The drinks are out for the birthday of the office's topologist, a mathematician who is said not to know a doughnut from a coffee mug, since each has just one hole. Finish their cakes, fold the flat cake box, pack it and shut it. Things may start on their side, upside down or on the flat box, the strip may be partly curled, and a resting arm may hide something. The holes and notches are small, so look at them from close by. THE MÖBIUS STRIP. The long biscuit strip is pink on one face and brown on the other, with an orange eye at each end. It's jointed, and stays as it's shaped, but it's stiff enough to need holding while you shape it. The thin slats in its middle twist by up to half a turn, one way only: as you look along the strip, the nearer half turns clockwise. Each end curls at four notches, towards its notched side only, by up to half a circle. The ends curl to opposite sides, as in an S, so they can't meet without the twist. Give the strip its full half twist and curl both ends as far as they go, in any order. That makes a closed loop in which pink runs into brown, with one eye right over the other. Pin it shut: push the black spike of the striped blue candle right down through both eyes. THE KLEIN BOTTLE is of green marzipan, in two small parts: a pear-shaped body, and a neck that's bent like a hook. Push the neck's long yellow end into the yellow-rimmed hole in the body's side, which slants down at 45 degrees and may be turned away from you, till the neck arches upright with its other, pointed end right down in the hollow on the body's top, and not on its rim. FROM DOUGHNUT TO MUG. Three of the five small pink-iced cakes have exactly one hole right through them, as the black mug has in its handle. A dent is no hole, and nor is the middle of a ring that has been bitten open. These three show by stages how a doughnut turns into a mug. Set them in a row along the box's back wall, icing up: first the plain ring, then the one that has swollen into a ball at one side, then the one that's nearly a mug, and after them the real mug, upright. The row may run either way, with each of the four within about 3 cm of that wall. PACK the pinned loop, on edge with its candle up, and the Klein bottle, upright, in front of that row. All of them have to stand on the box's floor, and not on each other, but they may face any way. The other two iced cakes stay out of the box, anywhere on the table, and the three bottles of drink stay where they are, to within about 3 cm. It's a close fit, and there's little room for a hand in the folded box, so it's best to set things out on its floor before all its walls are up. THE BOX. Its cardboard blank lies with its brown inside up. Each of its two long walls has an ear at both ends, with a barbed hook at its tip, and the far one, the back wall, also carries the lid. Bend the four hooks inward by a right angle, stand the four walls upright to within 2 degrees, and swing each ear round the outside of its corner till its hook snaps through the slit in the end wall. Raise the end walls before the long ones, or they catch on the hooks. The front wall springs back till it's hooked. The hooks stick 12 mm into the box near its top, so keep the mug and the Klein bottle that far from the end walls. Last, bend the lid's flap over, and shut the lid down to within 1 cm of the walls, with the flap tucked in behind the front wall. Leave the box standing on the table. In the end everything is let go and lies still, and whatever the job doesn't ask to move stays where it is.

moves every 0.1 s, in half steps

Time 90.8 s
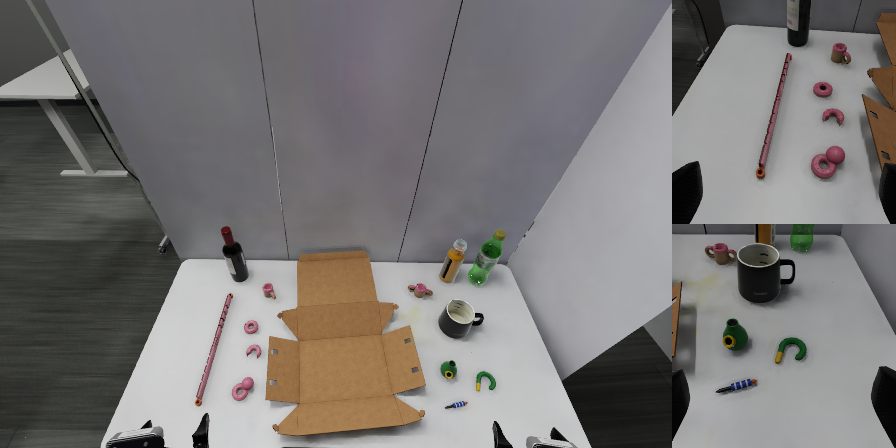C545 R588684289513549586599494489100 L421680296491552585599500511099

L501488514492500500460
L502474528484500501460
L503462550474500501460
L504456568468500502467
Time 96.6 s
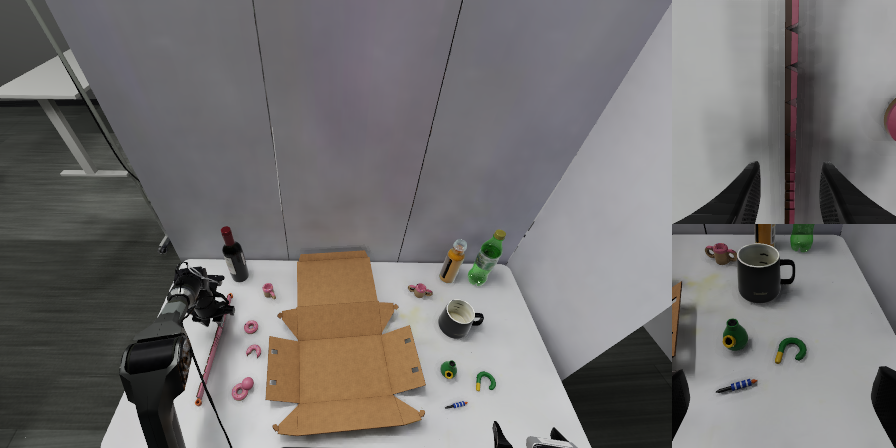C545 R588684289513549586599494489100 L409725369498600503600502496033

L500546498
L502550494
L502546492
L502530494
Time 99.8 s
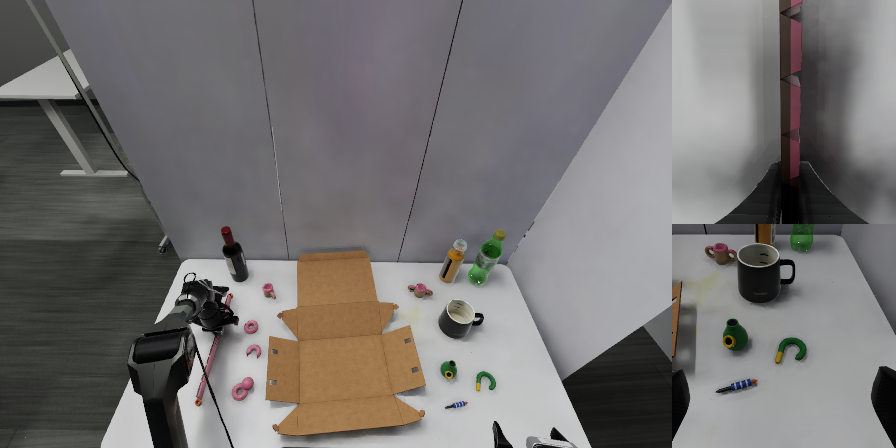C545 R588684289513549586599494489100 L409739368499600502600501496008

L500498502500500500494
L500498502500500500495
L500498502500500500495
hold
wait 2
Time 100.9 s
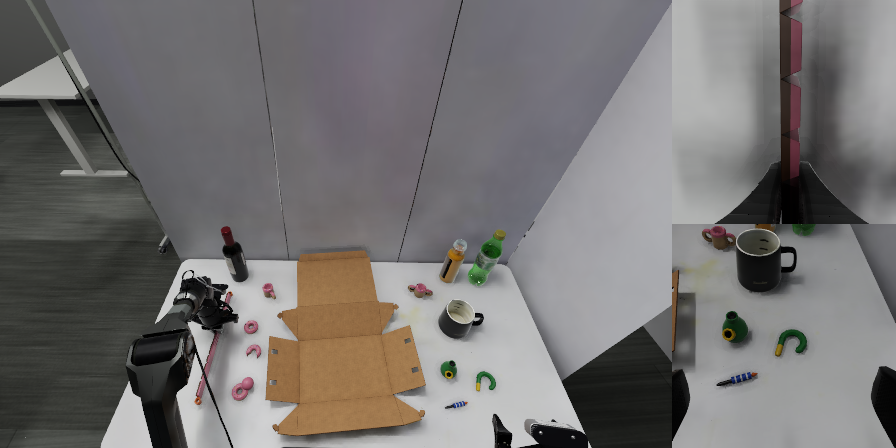C545 R588682292512560579599493490100 L411734368500600501600500497008

R508490540476500499500 L541440488501490490493
R510490537488500497500 L555454481501486488493
R512490537496500496500 L569464472499484484493
R514486543498502494500 L582464465499480480493
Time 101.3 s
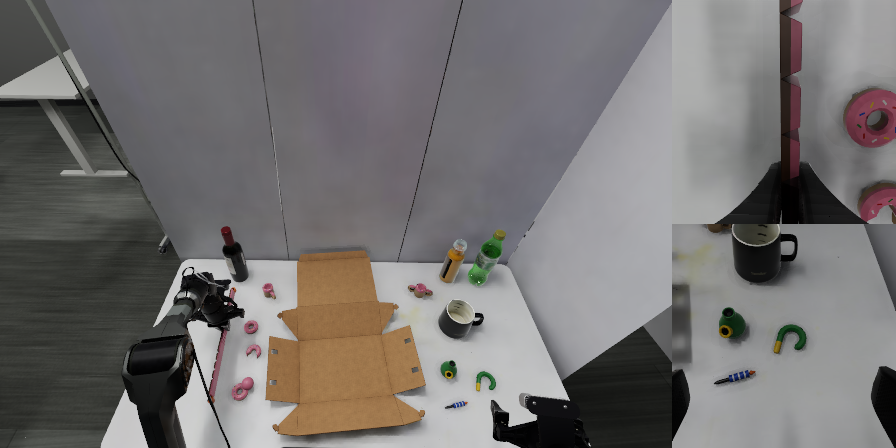C545 R589681298512567573599492490100 L419727366507600503600493505008

R512486533 L563472472497484484493
R514478535508502492500 L564474468497484484493
R516468539515502489500 L570474464495482482493
R519460547521502489500 L582472457495478480493
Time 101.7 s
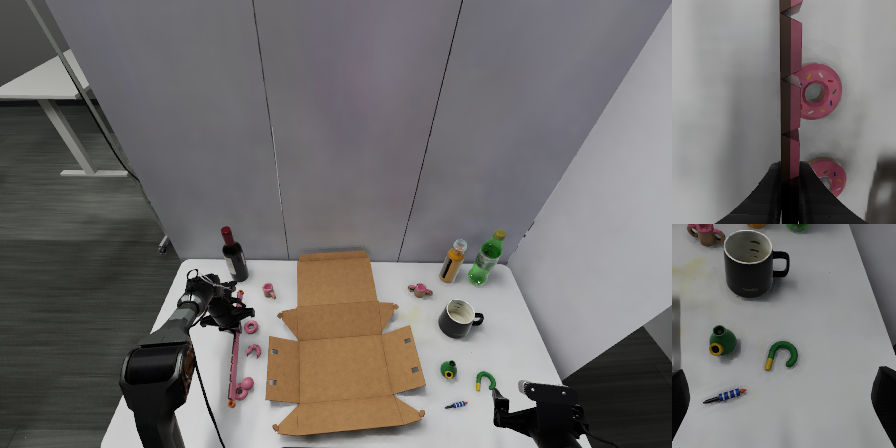C545 R591679303516563576599489489100 L430724362515599502598485514008

R516464541520502491500 L568476464495482482493
R512460541521500489500 L568474462495482482493
R512454541525500489500 L572474458493480480493
R511448545529498486500 L579470451491478478493
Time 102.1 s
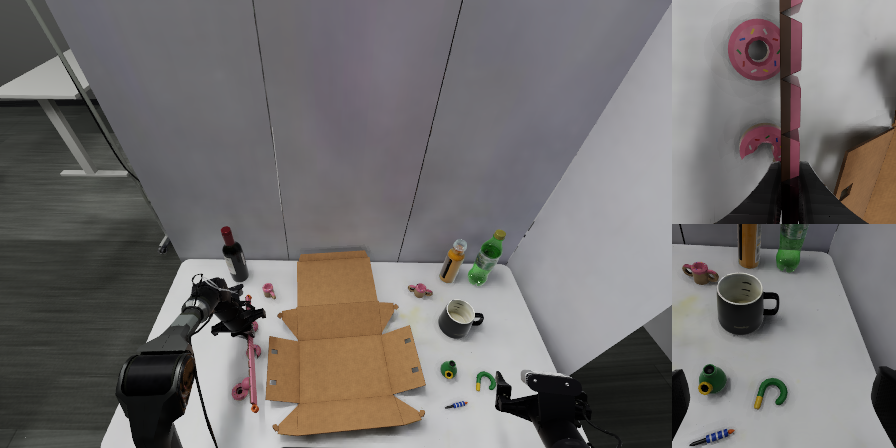C545 R593672309519553583598485487100 L440720357525597501594476525008

R506458538524498491500 L562476462493482482493
R500460536522496491500 L562474458491482482493
R494458538524492491500 L566474454491480482493
R490452543527490488500 L577470446489478479493
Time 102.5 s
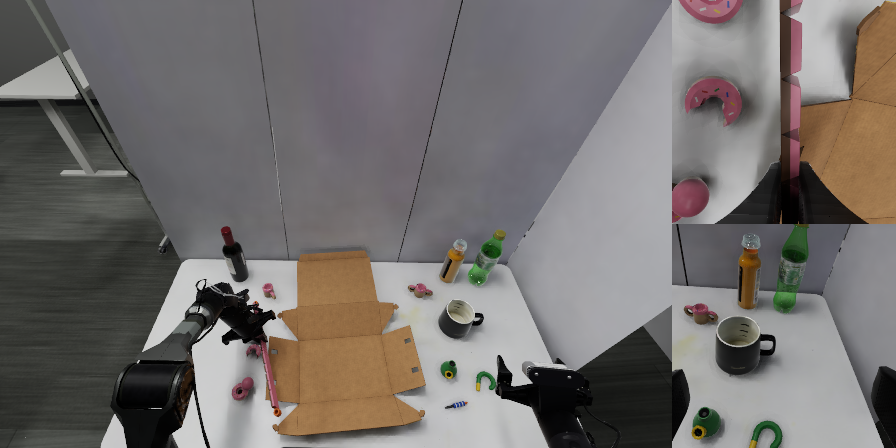C545 R593665315518539590598482488100 L450717351533594500588469536008

R492464533520492491500 L558476459491484484493
R486468531520490491500 L556476459489484483493
R480466531522488491500 L557474453487482483493
R474460536524484491500 L567470444485478479493
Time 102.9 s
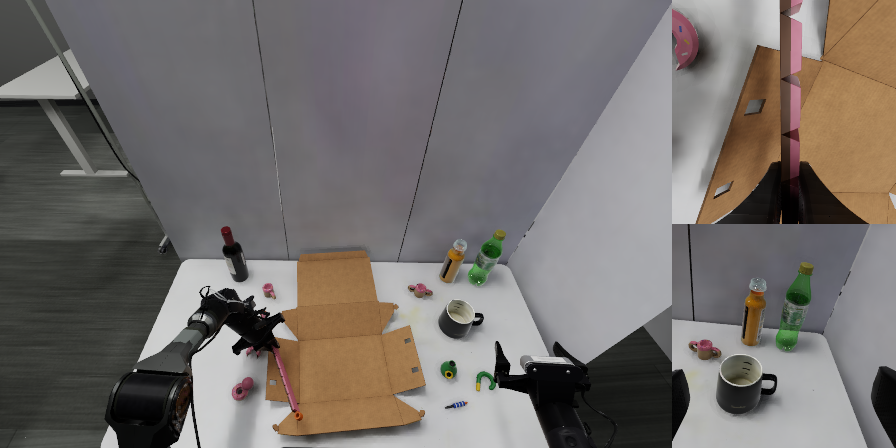C545 R591658320515527595597478490100 L459714345542591499581464546008

R464460534526480491500 L571468438483478477493
R456460533526478491500 L572466436481476477493
R456466529522478491500 L565468438481478479493
R447470525522474491500 L563468436479478479493
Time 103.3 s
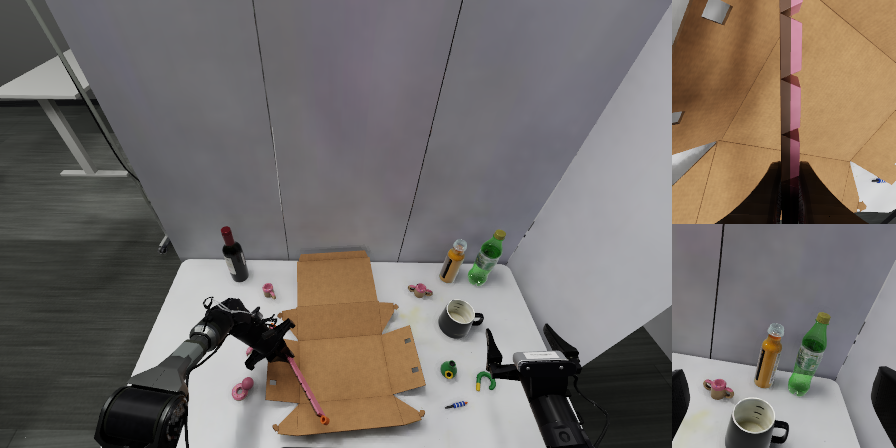C545 R585651324505512599597475498100 L470709336552585496570460560008

R441472521520472493500 L562468432477478479493
R443478519518474493500 L557470439479480481493
R437482514516470493500 L554470435475480479493
R430486510516466493500 L554468431473478480493
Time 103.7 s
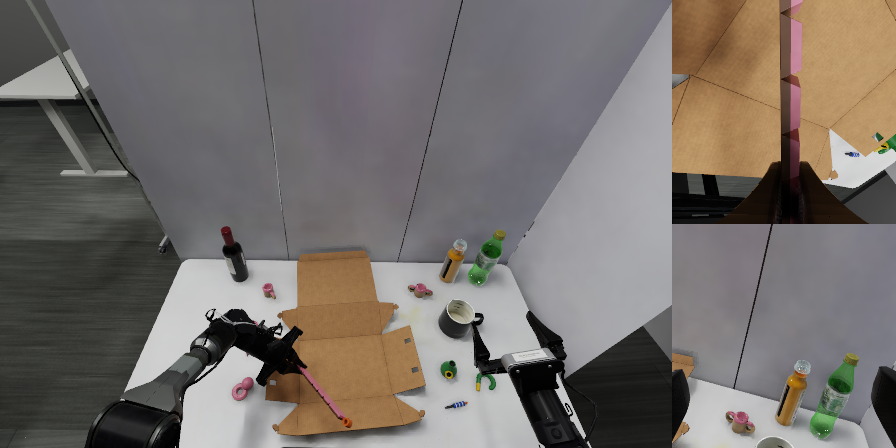C545 R576646327490501599595471510100 L479705327561579493558461572008

R438490507512470493500 L547472437477482481493
R430494502510464495500 L544472433473482482493
R420498499510460495500 L546470429471480482493
R434504498506466496500 L535476444477484485493
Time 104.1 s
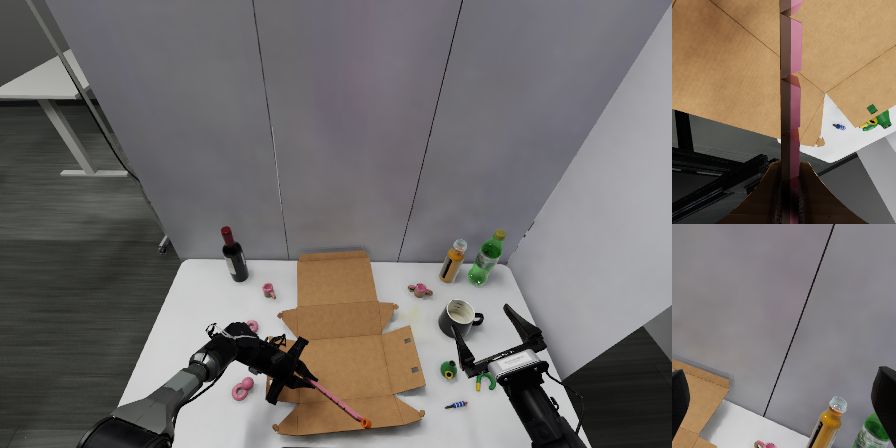C545 R564644327471494596591467525100 L486701318569572489547467582008

R431510490504464496500 L529478448477486487493
R425514484502460496500 L525480452477486487493
R441516489500470498500 L520486461483490491493
R439520483498468498500 L513490473490494493493
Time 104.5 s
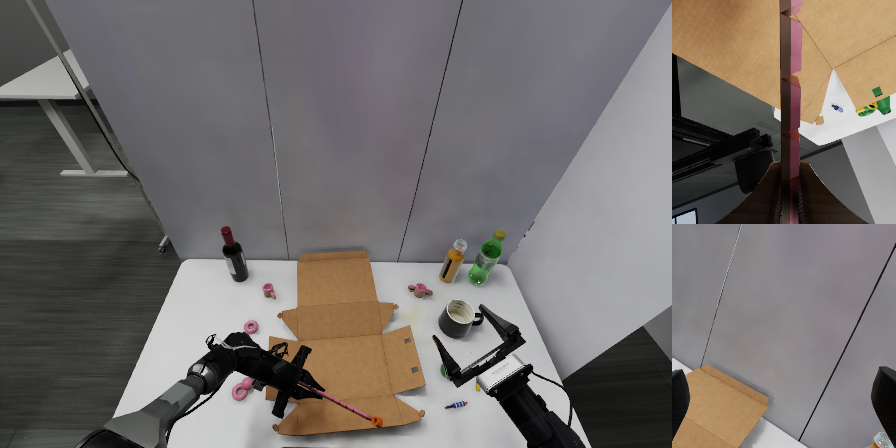C545 R554644324453492588584464541100 L489699312573567487540474588008

R433526478496464498500 L507494486496498496493
R443522481496468498500 L503496490
R440526473494464498500 L501496490
R436532466492462498500 L502496492
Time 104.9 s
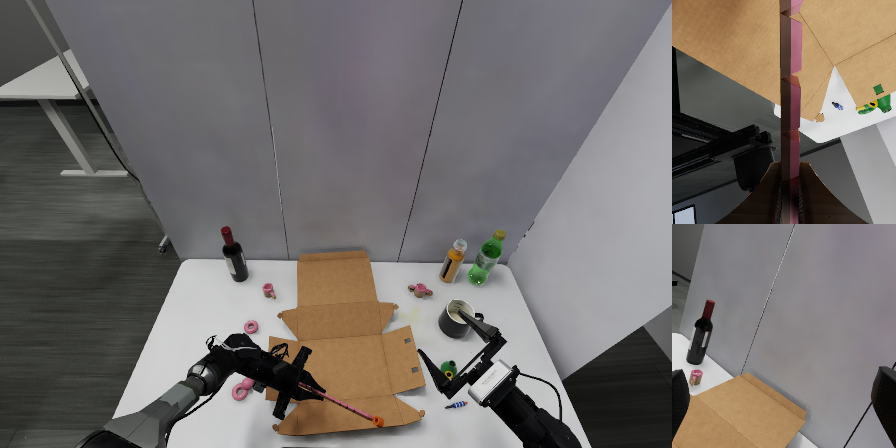C545 R544647320437493578574463556100 L490699311574566487539474588008

R448530471492468498500 L502496492
R448534467490466497500 L502496492
R446536463488464497500 L502496492
R454534467488470499500 L502496492
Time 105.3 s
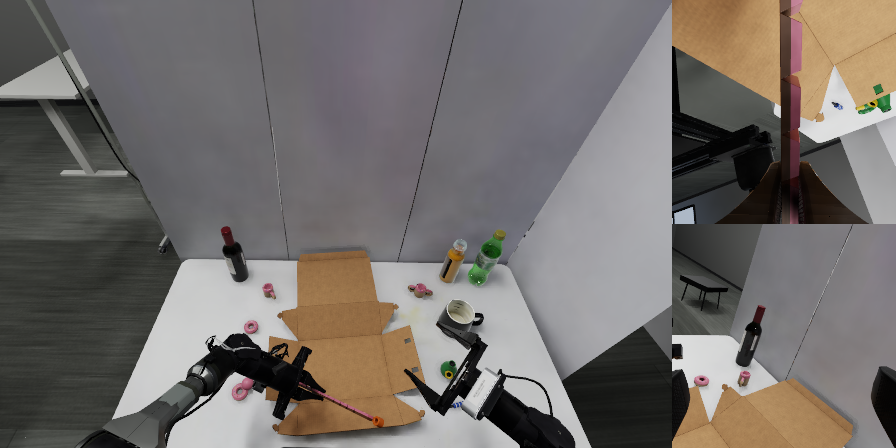C545 R536651314424497565561464570100 L490698311574566487539474588008

R460534468488472499500 L502496492
R466532470488476499500 L502498494
R470530470488476499500 L502498496
R474528473488480499500
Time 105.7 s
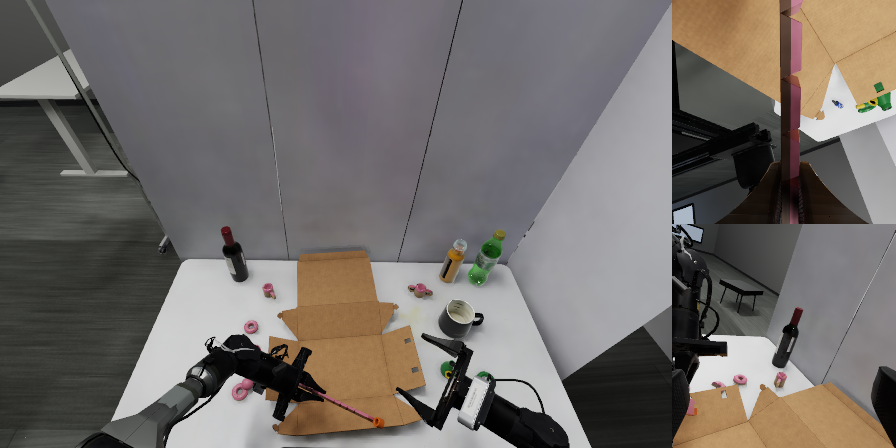C545 R531654309416500554551467579100 L490698311574566487539474588008

R483522483492486498500
R485520487492488498500
R487520489492490498500
R487520489492490498500
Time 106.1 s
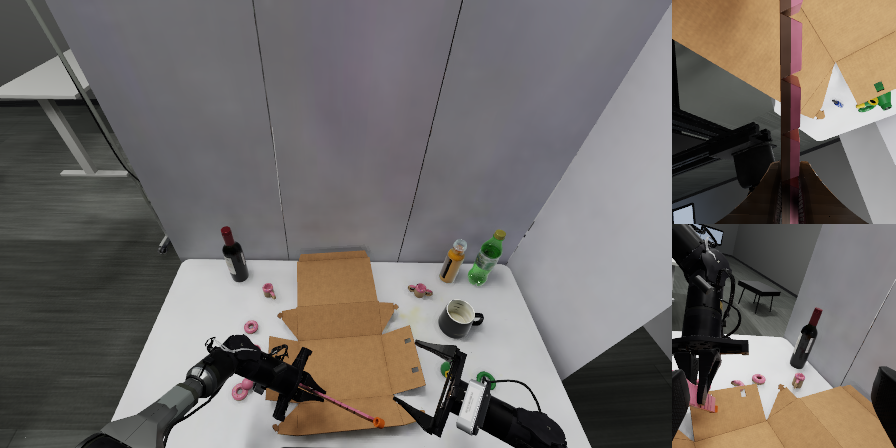C545 R528656307413502548545468583100 L490698310574566487539474588008

R487520489492490498500
R487520489490490499500
R487520487490490499500
R491516490492492500500
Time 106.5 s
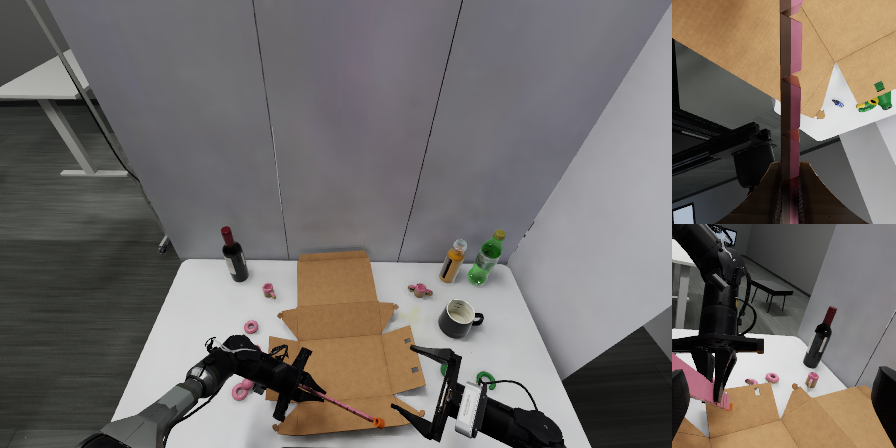C545 R527658305410504544541470586100 L490698310574566487539474589008

R496514496494496500500
R498510500
R498510502
R498510502
R500510502
R500510504
R500508504
R498508502
R498508502
R500510504
R500510504
R500508504
R500508504
R486508509498498498500
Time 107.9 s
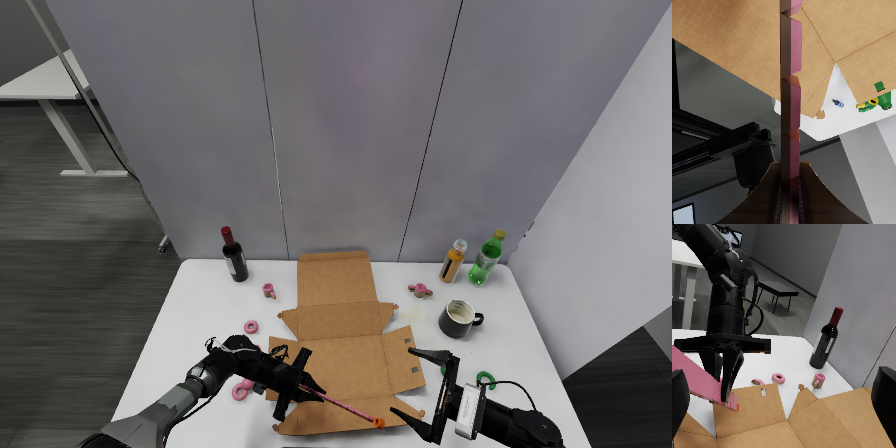C545 R526658304409504542539471587100 L490698310574566487539474589008

R471506516
R459506522500498496500
R456502529
R459504518502502498500
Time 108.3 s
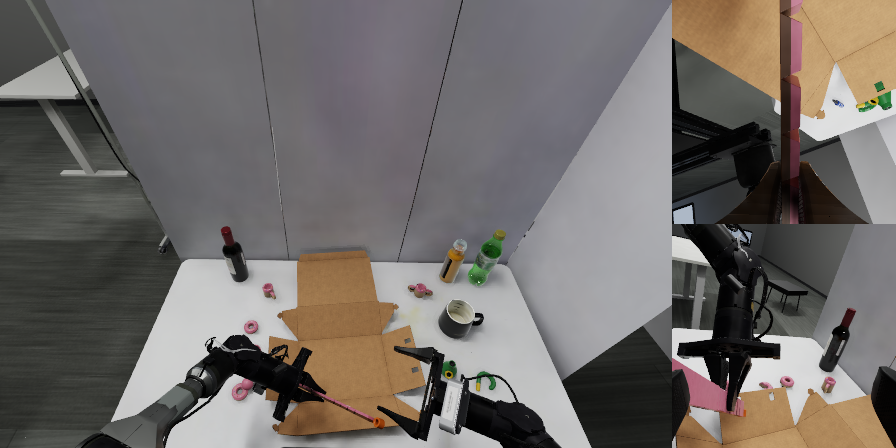C545 R519659305408505539536471589100 L490698310574566487539474589008

R464506508
R467512488
R468520472
R468534460
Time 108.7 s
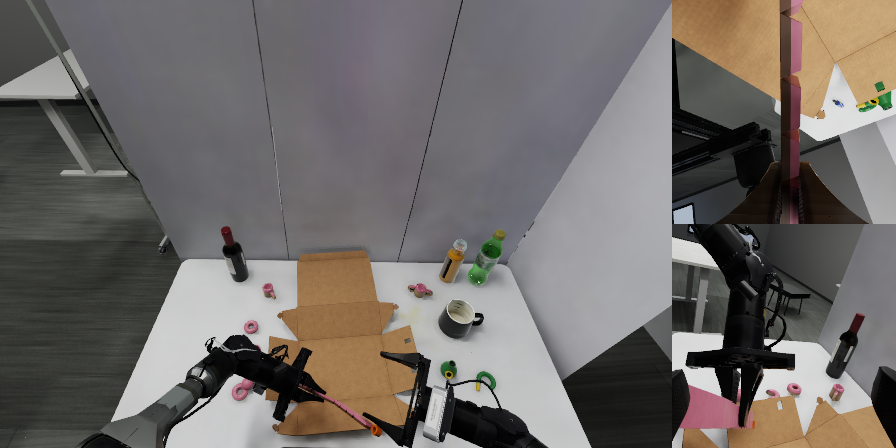C545 R513661302408505538535471589100 L490698310574566487539474589008

R467544456496504496500
R466546460498506496500
R464548464500506498500
R461556476500506496500
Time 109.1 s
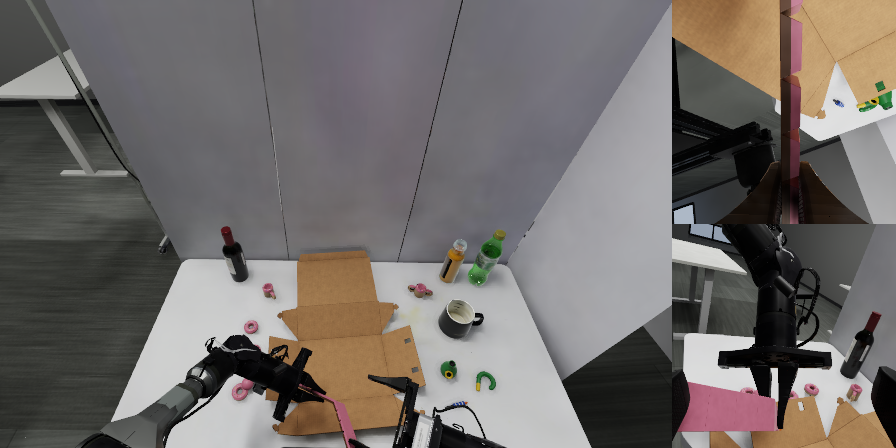C545 R506666293408504538536471589100 L490698310574566487539474588008

R457562486500506496500
R456562498
R454562509
R461560524
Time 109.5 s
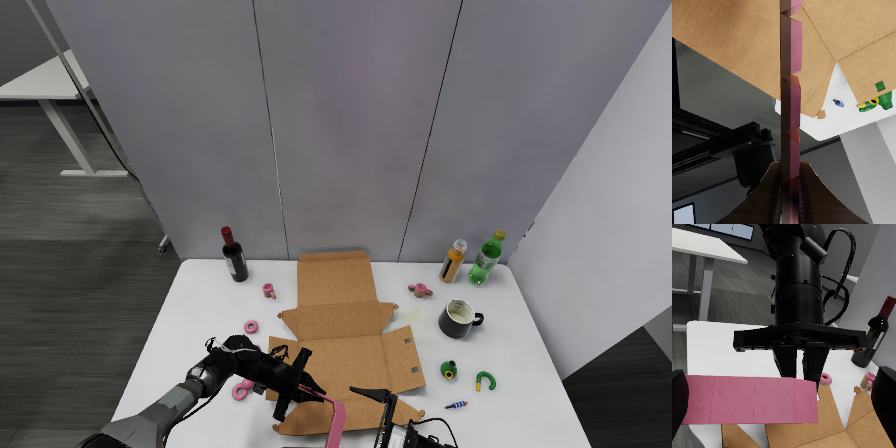C545 R498677293408507540536472589100 L490698310574566487539474588008

R466554536
R480536529
R486526533
R490518537
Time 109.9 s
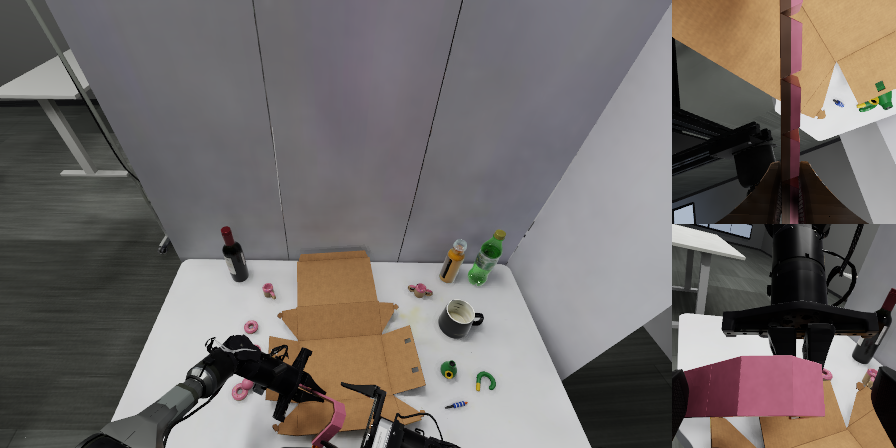C545 R495683298409507540536471589100 L490698310574566487539474588008

R492516533
R495510526
R499508526
R499506514
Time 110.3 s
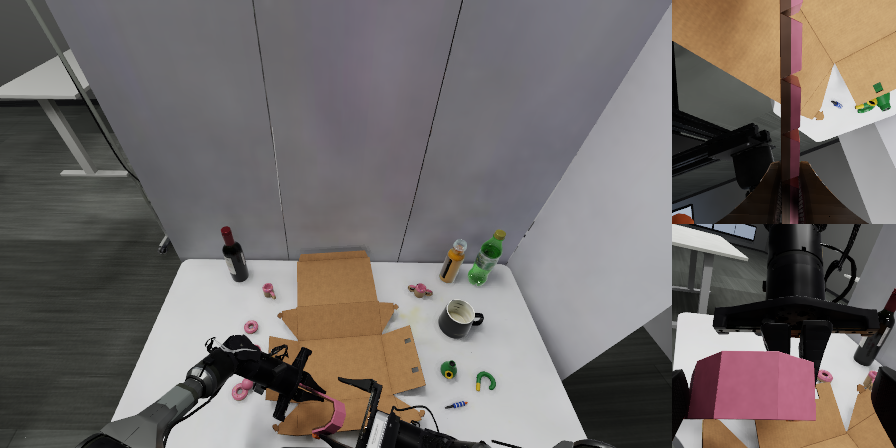C545 R494685300408507538535470589100 L490698311574566487538474589008

R498504502
R498504494
R498504494
R500504492
